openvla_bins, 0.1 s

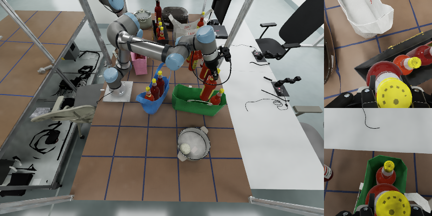R 335 -200 814, 46 43 78, 4 86 -50, 37. L -42 -1112 1343, 35 56 75, -27 83 -49, 37. Camera 1007, 1 -50 -86

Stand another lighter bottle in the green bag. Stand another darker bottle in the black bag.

128 131 132 128 128 128 0 128 130 132 128 128 128 2
